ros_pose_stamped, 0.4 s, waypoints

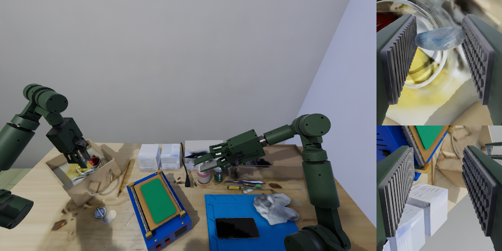R 502 -44 236, 0 87 -50, 0 50 87, 34. L 592 452 154, 11 1 -99, -99 1 -11, 31. Base. Camera 108 -1 696, 81 0 -59, 0 -100 -1
right_pose: {position: {x: 0.5021, y: -0.0439, z: 0.2362}, orientation: {x: 0.000, y: 0.866, z: 0.501, w: 0.001}}
right_gripper: {position: 0.0339}
left_pose: {position: {x: 0.5918, y: 0.4517, z: 0.1538}, orientation: {x: -0.704, y: 0.708, z: -0.035, w: 0.044}}
left_gripper: {position: 0.0307}
base: {forward: 0.0000, left: 0.0000, turn_left: 0.000}

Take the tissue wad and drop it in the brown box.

right_pose: {position: {x: 0.5021, y: -0.0438, z: 0.2360}, orientation: {x: -0.001, y: 0.866, z: 0.501, w: 0.000}}
right_gripper: {position: 0.0362}
left_pose: {position: {x: 0.5979, y: 0.4572, z: 0.0850}, orientation: {x: -0.705, y: 0.707, z: -0.033, w: 0.042}}
left_gripper: {position: 0.0260}
base: {forward: 0.0000, left: 0.0001, turn_left: 0.000}
